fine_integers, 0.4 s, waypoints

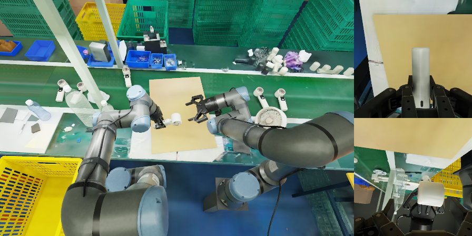R 369 -21 224, -8 87 -49, -98 -17 -14, 88. L 327 107 159, 5 -34 -94, 99 15 0, 26. Camera -156 34 1023, 52 0 -85, 4 -100 3
36885,-2115,22362,-17530,13572,8766,8758,32719,10740,15907,18605,21710,-3232,2635

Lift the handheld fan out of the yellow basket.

34900,-1128,21717,-16575,14252,10567,8760,32711,10729,15890,18601,21709,-3246,11
